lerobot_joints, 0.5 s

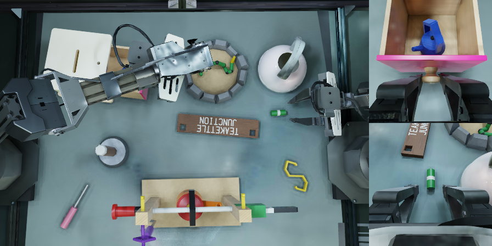R joints -81 -7 73 75 49 -148, 131 -286 34, -4 73 -68, 100 6 0, 36. L joints 22 48 -34 15 105 -152, 217 71 58, 7 54 -84, 99 -13 0, 22. Camera 2 -8 858, 12 0 -99, -1 -100 0
{"right_j1.pos": -80.9, "right_j2.pos": -7.4, "right_j3.pos": 73.1, "right_j4.pos": 75.0, "right_j5.pos": 48.5, "right_j6.pos": -147.8, "right_grip.pos": 58, "left_j1.pos": 22.4, "left_j2.pos": 47.8, "left_j3.pos": -33.9, "left_j4.pos": 15.4, "left_j5.pos": 104.8, "left_j6.pos": -151.5, "left_grip.pos": 36}

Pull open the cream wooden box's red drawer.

{"right_j1.pos": -81.3, "right_j2.pos": -7.4, "right_j3.pos": 73.3, "right_j4.pos": 75.0, "right_j5.pos": 48.4, "right_j6.pos": -147.9, "right_grip.pos": 57, "left_j1.pos": 22.1, "left_j2.pos": 47.8, "left_j3.pos": -34.4, "left_j4.pos": 15.7, "left_j5.pos": 104.8, "left_j6.pos": -151.5, "left_grip.pos": 0}
